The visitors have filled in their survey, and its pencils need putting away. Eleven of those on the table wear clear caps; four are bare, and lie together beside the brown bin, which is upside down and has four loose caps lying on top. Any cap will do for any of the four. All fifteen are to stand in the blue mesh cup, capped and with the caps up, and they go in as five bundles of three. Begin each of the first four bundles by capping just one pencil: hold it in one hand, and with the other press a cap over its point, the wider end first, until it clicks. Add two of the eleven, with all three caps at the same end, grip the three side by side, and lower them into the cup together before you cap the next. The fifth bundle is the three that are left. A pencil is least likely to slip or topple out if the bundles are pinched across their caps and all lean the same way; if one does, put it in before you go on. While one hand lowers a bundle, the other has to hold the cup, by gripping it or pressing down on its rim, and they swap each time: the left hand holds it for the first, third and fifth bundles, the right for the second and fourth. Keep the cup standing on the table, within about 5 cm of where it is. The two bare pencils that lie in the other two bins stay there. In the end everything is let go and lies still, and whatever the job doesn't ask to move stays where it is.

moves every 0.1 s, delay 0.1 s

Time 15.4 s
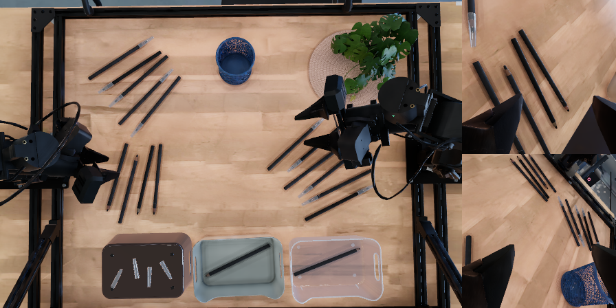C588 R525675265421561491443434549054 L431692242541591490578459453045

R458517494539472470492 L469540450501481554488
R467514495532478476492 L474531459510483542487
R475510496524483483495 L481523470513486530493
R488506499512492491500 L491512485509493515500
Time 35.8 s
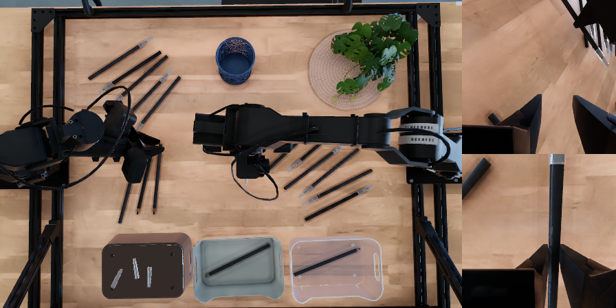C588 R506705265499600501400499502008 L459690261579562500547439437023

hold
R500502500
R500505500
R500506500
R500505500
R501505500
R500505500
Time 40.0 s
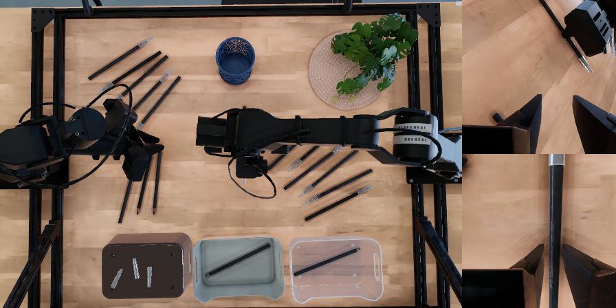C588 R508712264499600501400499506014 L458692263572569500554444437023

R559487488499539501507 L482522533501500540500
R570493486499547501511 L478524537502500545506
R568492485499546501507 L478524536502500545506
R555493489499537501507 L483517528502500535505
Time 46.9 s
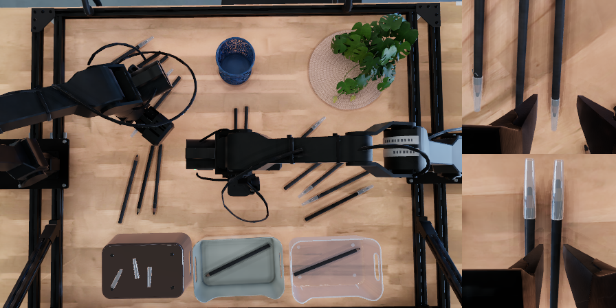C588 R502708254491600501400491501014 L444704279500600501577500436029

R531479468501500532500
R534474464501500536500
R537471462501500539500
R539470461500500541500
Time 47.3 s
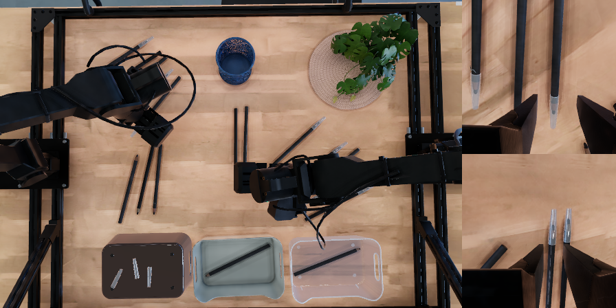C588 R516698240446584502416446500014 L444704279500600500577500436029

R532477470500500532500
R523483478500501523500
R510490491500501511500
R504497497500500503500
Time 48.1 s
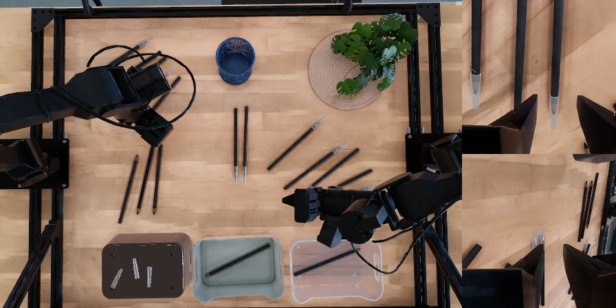C588 R526691231421561502439420501014 L444704279500600501577500436029

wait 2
L502507502500500500495
L504514504500499501495
L504522504500499501493
L504526504
L501519502
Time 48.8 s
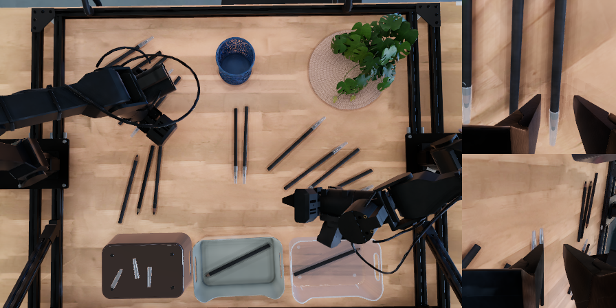C588 R526691231420561502439420501014 L446713281500600501577500437022

L500510501
L500503500500499500478
L500501500500499500478
L501500501500500500490
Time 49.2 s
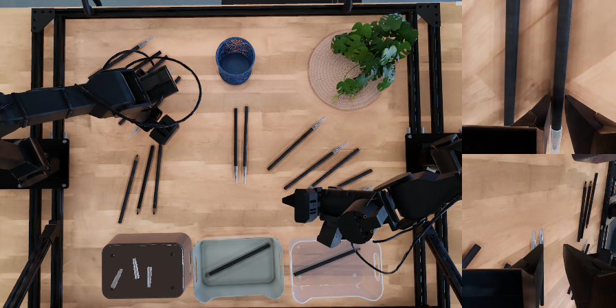C588 R526691231420561502439420501014 L446714281500600501578501437007

L501500500500501500493
L501500500500500500493
L500500500500500500493
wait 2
R517501499 L505487498500498500493
R535501498 L510475495500497499493
R544503498 L536478484499490497493
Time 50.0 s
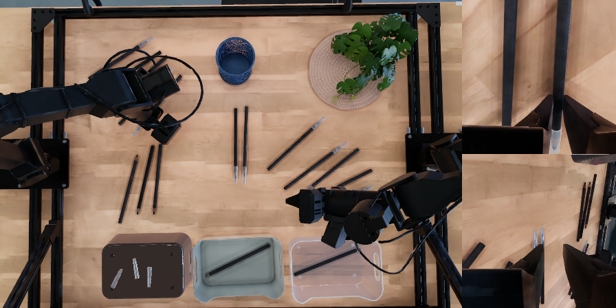C588 R534690230420560501440420501014 L450709279500600501580500440007

R544502499 L557488474498483497493
R526501499 L570493470498479495493
R508501501 L569494470498479495493
L569494471498480495493
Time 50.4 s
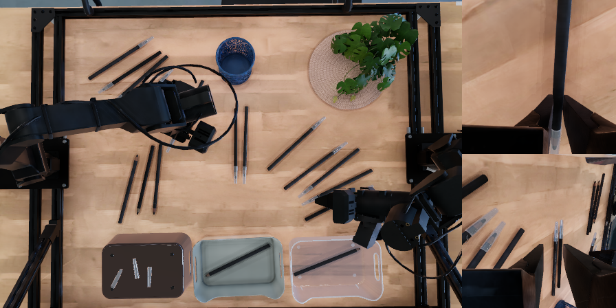C588 R543691231420560502440420501014 L477706268506600500593494464007

L569494470498480495493
L569494470497480496493
L569494470497479496493
L555495477498483497493
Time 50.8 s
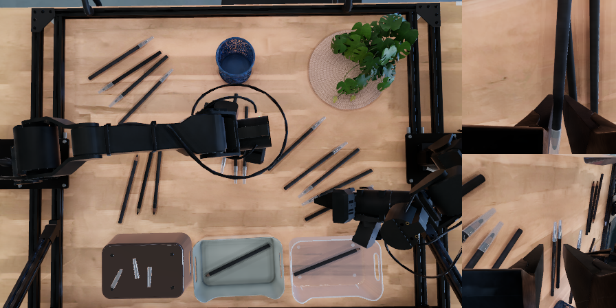C588 R543691231420560502440420501014 L504704257512599499599488491007

L540497483499488498493
L520498493500494498493
L506500497
hold
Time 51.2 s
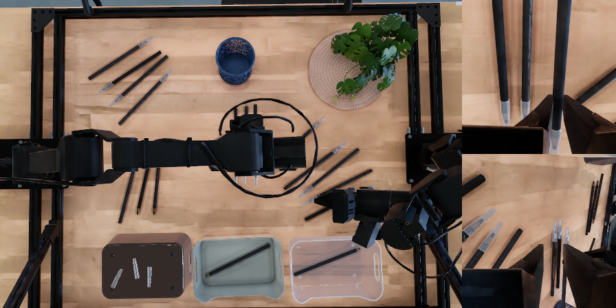C588 R543691231420560502440420501014 L512704254514599500599486500007

hold
hold
L499509501500502500493
L498519500500504500493
L498524500500503500493
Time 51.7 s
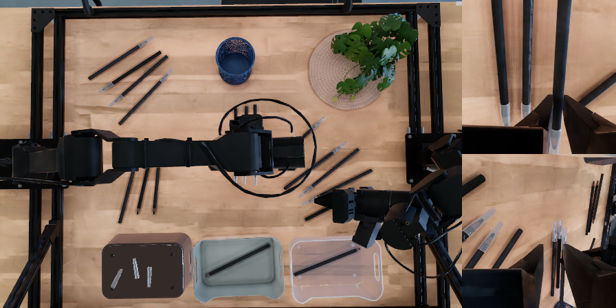C588 R543691231420560502440420501014 L511708254514599500599486497007

L499524499
L499516499
L500509499
L500502499
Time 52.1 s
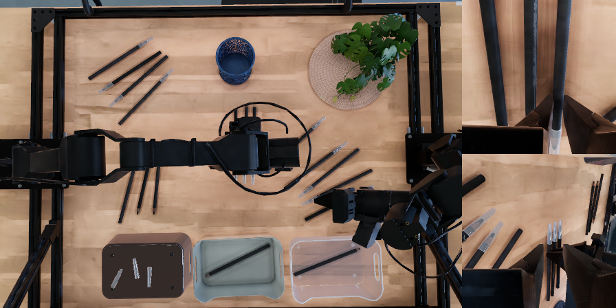C588 R543691231420560502440420501014 L511714254514599500599486496007

hold
hold
L499502500
L499502500
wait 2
L499500500500501501514
L499499500500501501507
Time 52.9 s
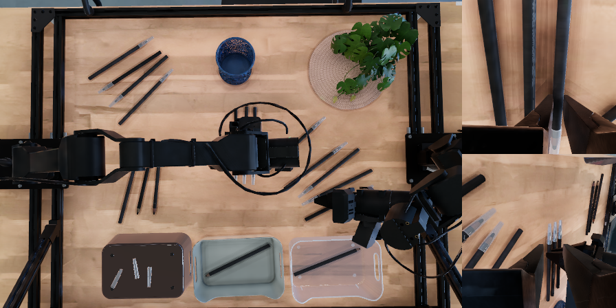C588 R543691231420560502440420501014 L511714254514599500599486496012

L499500500500500500505
hold
R490503503500500493506 L496489504502502499500
R479506508500500487506 L492477508505504498500
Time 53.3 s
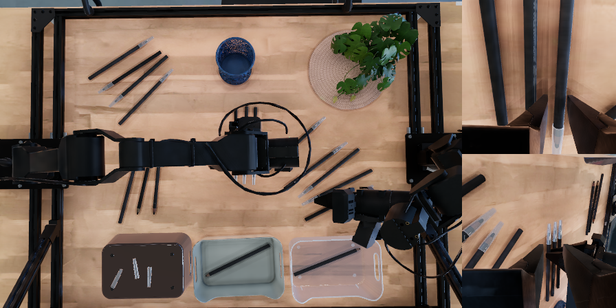C588 R542691231422562503438422502016 L510713254514599500599486495014

R461512515499500476519 L477473528515513492500
R450518520499500467515 L462475545524520486500
R444518523498501464523 L458477556529524484500
R446518521498500464516 L461474556529525483500
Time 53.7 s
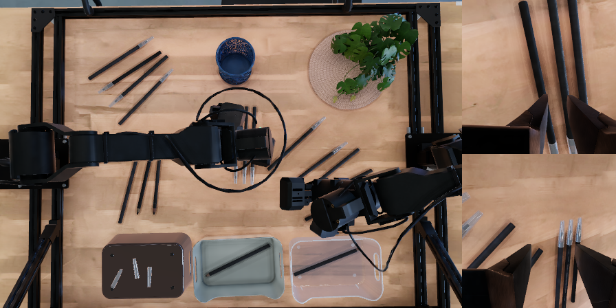C588 R523698238454589502411454502039 L497703269531593521591477467014

R452516521498501467521 L472471559531527482500
R457513518498501471513 L480470561534528481500
R470510512499500479511 L492467562537530480492
R480506508499500486505 L500466562538533479492
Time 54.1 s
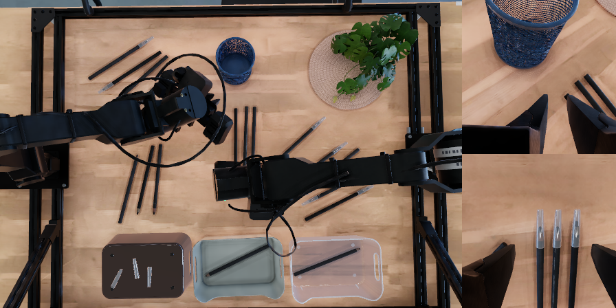C588 R506704245493600502400493504061 L488692293564566539564482425010

R491503503500500494500 L505471549531527483490
R497500501 L505478536523520487500
L504490517511509494500
L501496505504503498500
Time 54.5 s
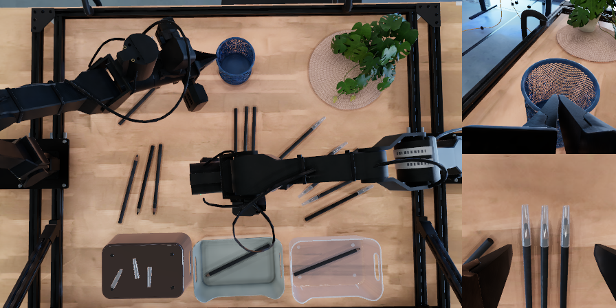C588 R504705246498600501400498504064 L490683309585540533536501407000

hold
hold
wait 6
R501508500 L502505501
R501515500500499500500 L503509502
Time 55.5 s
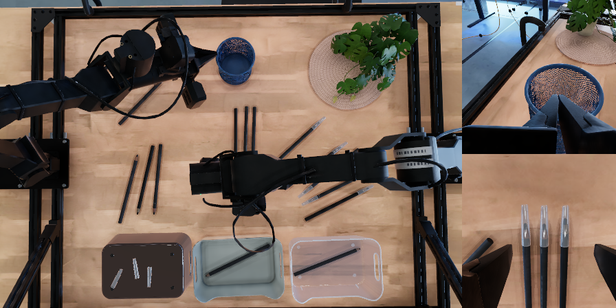C588 R504706246498600501400498504064 L490684309585540534537501407000

R502523502 L503511502
R502527501 L502513501
R501519500 L501512500
R501510500 L500511500
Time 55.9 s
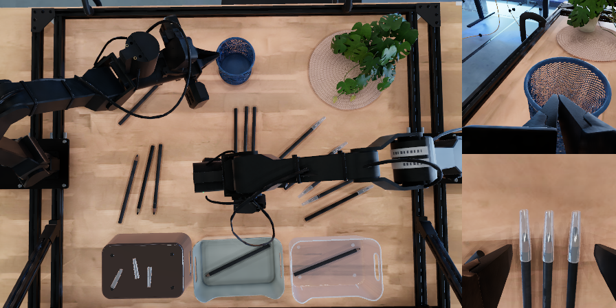C588 R504715246498600501400498503064 L491688309585540534537501407000

R499502500 L500508501
L500506500
R501501500500499500460 L500505499
R501501500500499500460 L499504499
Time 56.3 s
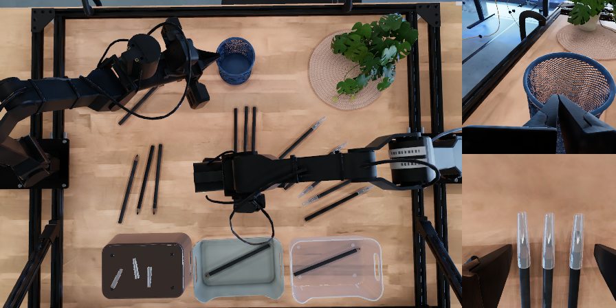C588 R505715246498600501400498503042 L491689310586539534537501407000

R501501500500500499460 L499503500
R500501500500500499468 L499503500
R500500500499500500472 L499503499
R500500501500500500472 L499503499
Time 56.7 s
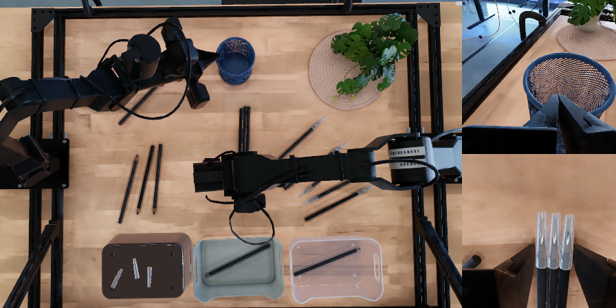C588 R505715246498600501400498503029 L491689310586539534537501407000

R500501500500500500472 L499503500
L499503500
L499503500
L499503500
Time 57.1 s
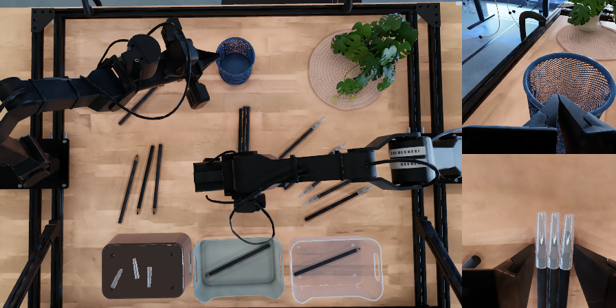C588 R505715246498600501400498503029 L491689310586539534537501407000

L499503500
L499502499
L499503499
L500502500
L499503500
L499502499
R501485502 L499502499
R501472503 L500503499
R499454517495516512490 L499502500
R499444529491531523490
R498442540488541530490 L499502500
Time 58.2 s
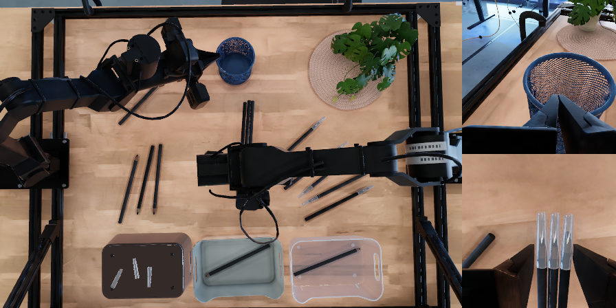C588 R505697255479598497407481530029 L491689310586539534537501407000

R499443542487543532490 L500502500
R501446545486543532490 L500502500
R501446548486543532490 L499503499
R502451546487543532490
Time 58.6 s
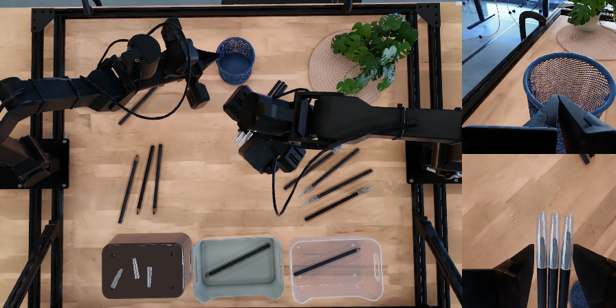C588 R504678271443582503448460576029 L491689310586539534537501407000

R502456544487544532490 L499503499
R503460546487544532490 L499503500
R503461548486544532490 L499503500
R504462549487543532490
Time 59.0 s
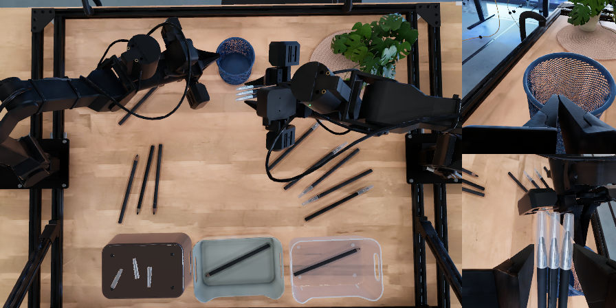C588 R505662290423554534519469593029 L491689310586539534537501407000

R505463548487543532490 L500502499
R503466548487544533490 L500502499
R500469548487544533490 L499503500
R492477546491530523490 L499503500
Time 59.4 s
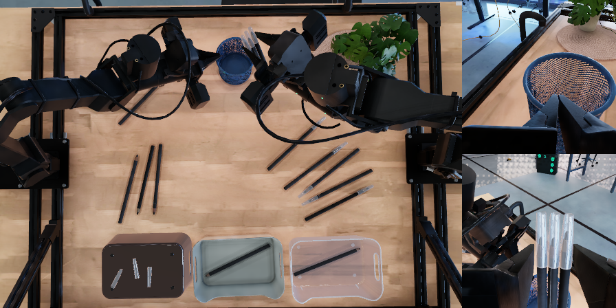C588 R505648312440530574579511560029 L491689310586539534537501407000

R485485544495517513490
R482493533498507506490
R484498523499504503490
R492498511
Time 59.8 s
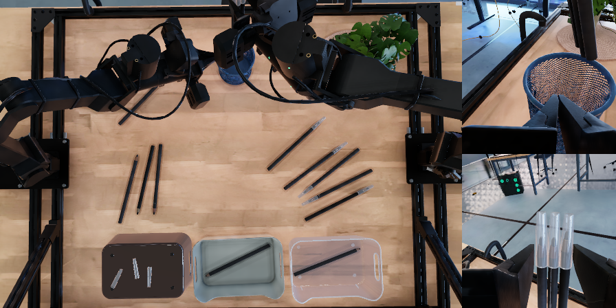C588 R499646323446528580584519550029 L491689310586539534537501407000

R497498503
R500506500
R499512499
R499524498
